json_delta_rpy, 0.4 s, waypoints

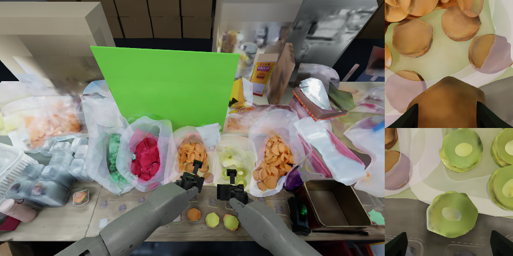R 460 -121 81, 51 0 -86, -3 -100 -2, 77. L 505 45 84, 48 -15 -86, -34 -94 -3, 53. Base. Camera 159 59 943, 63 0 -78, 0 -100 0

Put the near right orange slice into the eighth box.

{"right": {"position": {"x": 10.6, "y": -6.4, "z": -36.5}, "rotation": {"roll": -0.4, "pitch": 0.8, "yaw": -1.6}}, "left": {"position": {"x": -84.2, "y": 47.6, "z": -0.9}, "rotation": {"roll": -0.4, "pitch": -0.1, "yaw": 5.2}, "grip": 0.57}}
